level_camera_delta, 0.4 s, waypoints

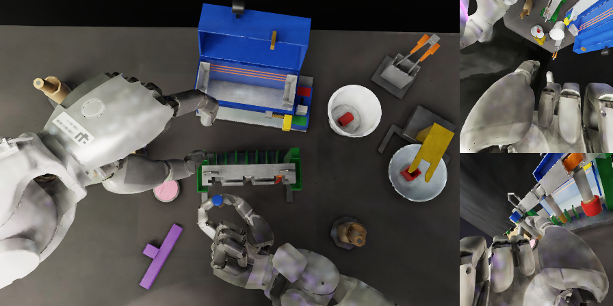R -26 756 44, -35 -32 88, 93 0 37, 11, tips -48 -78 195, -46 -94 195, -29 -70 100, -9 -76 95, 9 -85 85. L -35 478 97, 58 81 4, 22 -20 96, 27, tips -46 78 194, -43 113 193, -23 78 97, -4 79 91, 17 85 83. Camera 866, -1 99 16, 100 1 0

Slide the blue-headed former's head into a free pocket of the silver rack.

R501499516499509499489t500500500 L500500500500500500503t500501500i500499500m500500500r500500500
